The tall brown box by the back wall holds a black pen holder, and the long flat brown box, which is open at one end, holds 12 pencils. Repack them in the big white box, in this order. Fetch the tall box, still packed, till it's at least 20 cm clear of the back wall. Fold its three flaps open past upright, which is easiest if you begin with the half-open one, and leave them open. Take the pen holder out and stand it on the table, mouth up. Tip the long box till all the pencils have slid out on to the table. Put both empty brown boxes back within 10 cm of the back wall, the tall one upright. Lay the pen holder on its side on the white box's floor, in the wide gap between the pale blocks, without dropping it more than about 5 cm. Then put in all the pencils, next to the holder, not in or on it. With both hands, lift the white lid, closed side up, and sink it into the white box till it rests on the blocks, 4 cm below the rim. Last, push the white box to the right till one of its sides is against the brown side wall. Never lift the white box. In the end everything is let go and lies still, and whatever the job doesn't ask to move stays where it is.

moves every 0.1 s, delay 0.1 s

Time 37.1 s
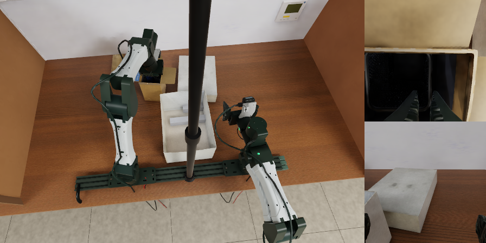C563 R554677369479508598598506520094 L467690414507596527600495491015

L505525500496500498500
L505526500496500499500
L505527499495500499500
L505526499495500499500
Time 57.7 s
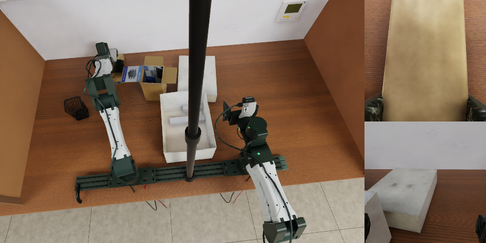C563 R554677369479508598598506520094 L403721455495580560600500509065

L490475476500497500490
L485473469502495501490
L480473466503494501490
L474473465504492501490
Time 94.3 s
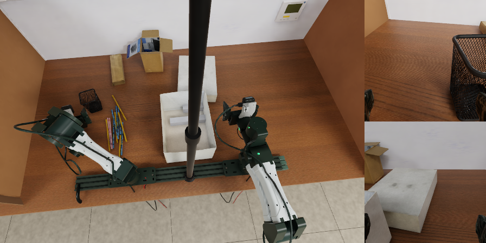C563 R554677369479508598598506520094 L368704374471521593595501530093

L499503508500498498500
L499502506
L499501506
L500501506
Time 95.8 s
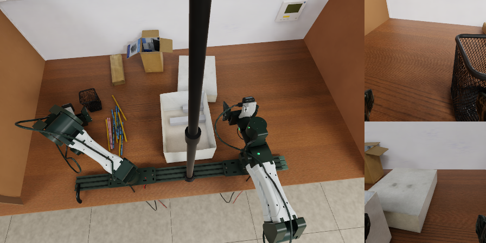C563 R554677369479508598598506520094 L368705375469522593595499532093

L532496486501502501500
L538490496501503502500
L540487503502503502500
L535486507502502503500
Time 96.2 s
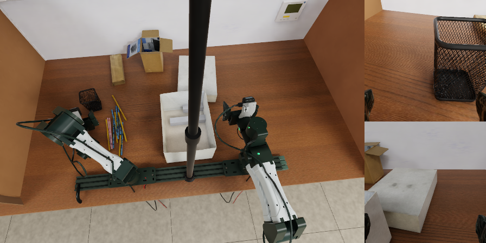C563 R554677369479508598598506520094 L378707373472523593595498530093

L527489507
L514490507
L503489508502498502500
L496490511502497502500
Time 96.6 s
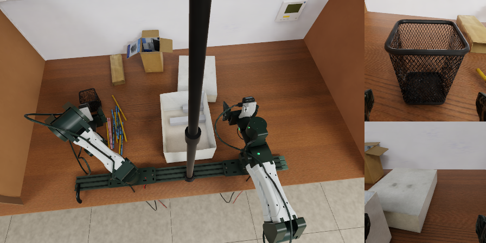C563 R554677369479508598598506520094 L387707377475524594596498527093

L493490516503498502500
L493491518502498502500
L493496514
L495500511
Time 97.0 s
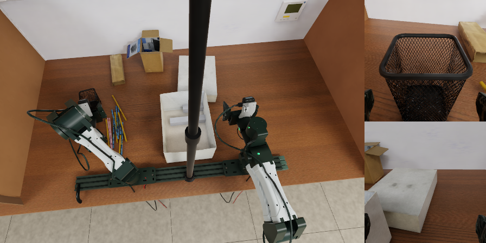C563 R554677369479508598598506520094 L385705382473521594596499528093

L495500509
L496500508
L496500508
L496500508
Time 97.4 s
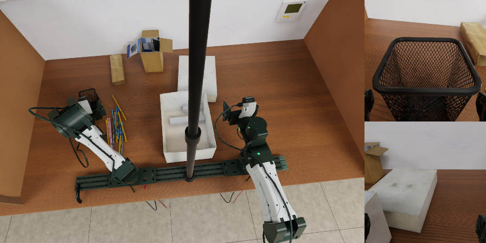C563 R554677369479508598598506520094 L384705385473522594596499528093

L497500507
L498500504
L499500502
hold
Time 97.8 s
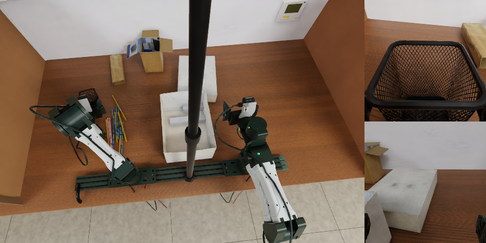C563 R554677369479508598598506520094 L383705388472522594596499528093

hold
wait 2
L499499500501500501460
L500499500501500501460
L500499500501500500460
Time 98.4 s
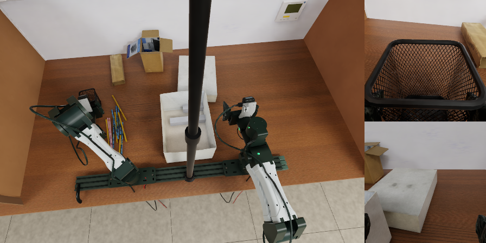C563 R554677369479508598598506520094 L383705388472522594596499528073

L499499499500500500460
L500499500500500500460
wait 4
L512480495501505502490
L525462491501511504490
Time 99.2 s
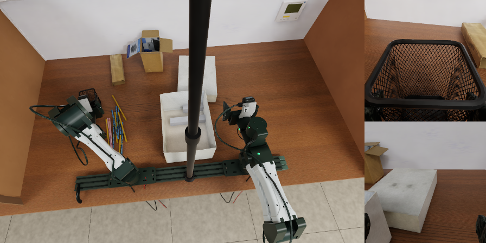C563 R554677369479508598598506520094 L383705388472522594596499528073

L538448486502516506490
L546439484504520510490
L550447483503521511490
L552455483502522511490
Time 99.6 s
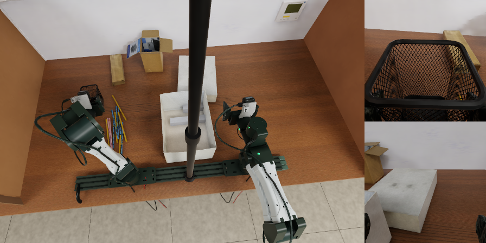C563 R554677369479508598598506520094 L392692384483523596599500517073

L551461484501521511490
L551464485501521511490
L548467485502520512490
L545469486502519512490
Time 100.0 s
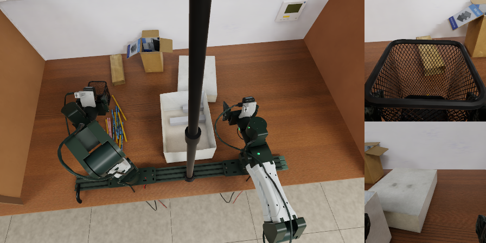C563 R554677369479508598598506520094 L406680380499525597600505499073

L543470487502518512490
L541466489502518513490
L539461491504518514490
L538460491505518515490
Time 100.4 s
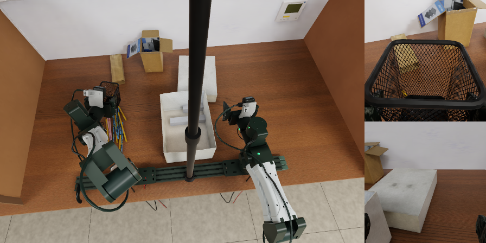C563 R554677369479508598598506520094 L420675375514532594598508483073

L539463490504517514490
L539466489503517514490
L539467489503517514490
L538468489502516515490
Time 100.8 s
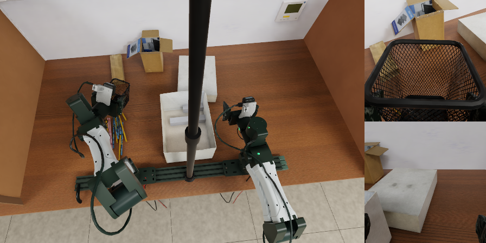C563 R554677369479508598598506520094 L433668372527537589593514466073

L537471488502515515490
L536472488501514515490
L535475488500513515490
L535477488500513515490
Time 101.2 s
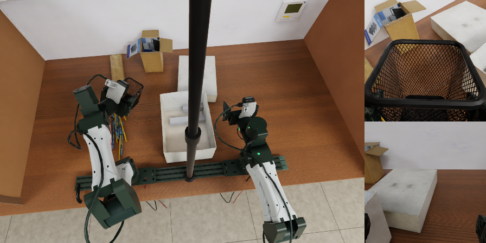C563 R554677369479508598598506520094 L447662368538546580584520449073

L534480487499512515490
L533482487499512514490
L533484487498511514490
L532487488496510515490
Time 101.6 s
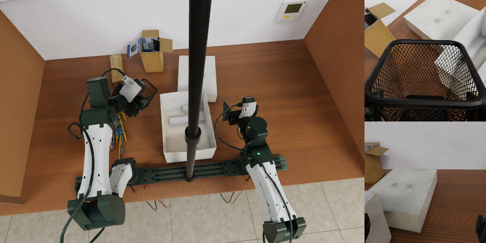C563 R554677369479508598598506520094 L461658363544557570571525434073

L532491488495509515490
L531493490494508515490
L530497489493507515490
L530498490493506515490
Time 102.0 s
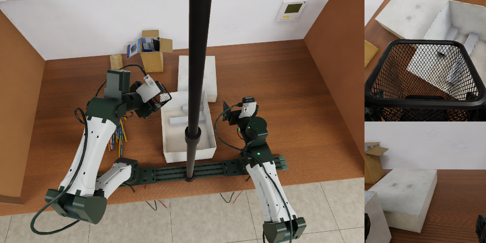C563 R554677369479508598598506520094 L475656357545570555554528421073

L529501489492506515490
L529501489492505514490
L529505488491505515490
L529508488491505515490
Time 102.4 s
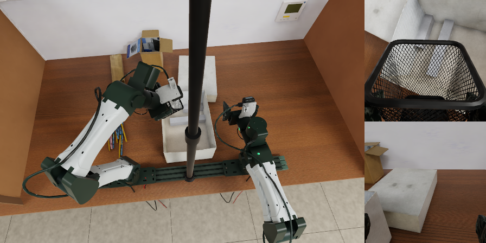C563 R554677369479508598598506520094 L487659352537584539539524411073

L528512487491505516490
L526515486491505516490
L523519485490505516490
L521522485490505516490
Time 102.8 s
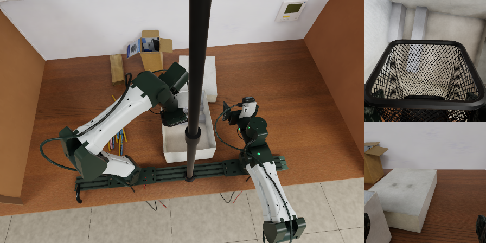C563 R554677369479508598598506520094 L497665346522595522525516404073

L516526485490504515490
L512529484491504515490
L503531483492503514490
L498531482492503513490
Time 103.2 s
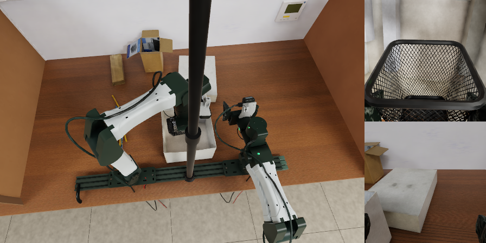C563 R554677369479508598598506520094 L503675340506600508516507402073

L492535485493503511490
L487542486493503511490
L489546490495503508490
L493547493497502504490
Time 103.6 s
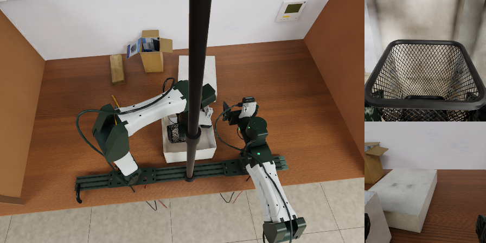C563 R554677369479508598598506520094 L502686336496600501513501401073

L493544493498502503490
L491539493497502504490
L492532493497502504490
L493522494498502503490
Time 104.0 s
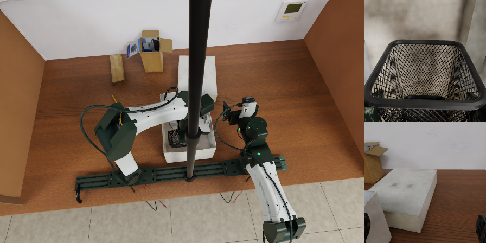C563 R554677369479508598598506520094 L502698336495600500513501401073

L493519494498501503490
L494518494498501502490
L494519494498501502490
L493518494498501503490
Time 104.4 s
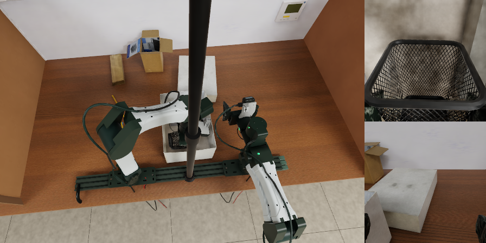C563 R554677369479508598598506520094 L502703336495600500513501401073

L493517494498501503490
L494516494498501503490
L493516494498501502490
L493515494498501502490
